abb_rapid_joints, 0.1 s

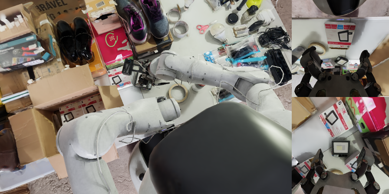R joints -50 -56 38 -96 -46 2 63, 452 -92 99, 36 35 -87, 70 -72 0, 112. L joints -17 -103 40 -97 83 -45 -3, 225 -59 104, -2 -1 -100, 22 98 -1, 120. Camera 207 33 1069, 14 -9 -99, -55 -83 0
T_ROB_R: MoveAbsJ [-50.0,-55.5,38.0,-95.8,-46.2,1.6,62.5], vmax, fine, tool0;
T_ROB_R: g_MoveTo 112.1;
T_ROB_L: MoveAbsJ [-17.1,-103.4,40.0,-97.1,82.6,-44.7,-2.9], vmax, fine, tool0;
T_ROB_L: g_MoveTo 120.2;

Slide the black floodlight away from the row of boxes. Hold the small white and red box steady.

T_ROB_R: MoveAbsJ [-50.2,-55.9,37.5,-95.2,-46.5,1.3,62.0], vmax, fine, tool0;
T_ROB_R: g_MoveTo 111.7;
T_ROB_L: MoveAbsJ [-17.9,-106.0,41.7,-97.3,82.8,-43.1,-3.0], vmax, fine, tool0;
